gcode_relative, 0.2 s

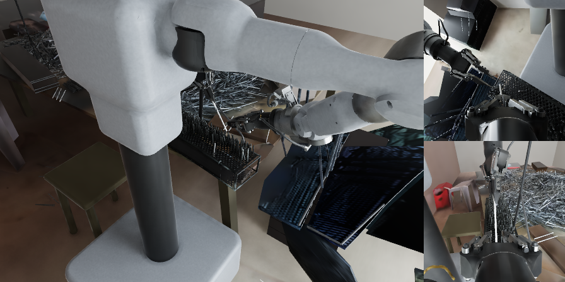R 245 -120 753, 7 89 -45, 100 -9 -4, 22. L 254 -50 794, -6 -57 -82, -47 74 -48, 3. Camera -432 -549 1324, 63 46 -63, 60 -80 0

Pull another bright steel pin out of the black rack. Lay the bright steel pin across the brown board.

T1 G91 G1 X0.8 Y9.4 Z1.1 A0.0 B0.0 C0.0 S22.0
T2 G91 G1 X0.0 Y0.0 Z0.0 A0.0 B0.0 C0.0 S0.0
